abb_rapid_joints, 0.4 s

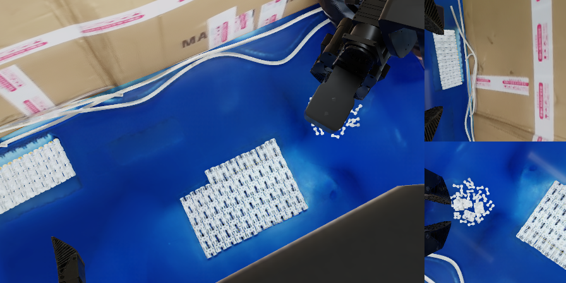R joints -31 -59 72 -107 33 16 63, 305 -264 58, -2 1 -100, 82 58 -1, 27. L joints 59 7 5 -144 5 26 -5, 271 230 196, 81 -10 -57, -12 -99 0, 95. Camera 154 16 963, 16 -8 -98, -42 -91 0
T_ROB_R: MoveAbsJ [-31.3,-59.0,72.2,-107.5,33.5,15.8,62.9], vmax, fine, tool0;
T_ROB_R: g_MoveTo 26.6;
T_ROB_L: MoveAbsJ [58.9,7.2,5.3,-144.4,5.0,25.6,-4.6], vmax, fine, tool0;
T_ROB_L: g_MoveTo 94.6;

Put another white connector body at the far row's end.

T_ROB_R: MoveAbsJ [-31.5,-59.4,74.0,-100.7,35.5,8.1,57.6], vmax, fine, tool0;
T_ROB_R: g_MoveTo 26.8;
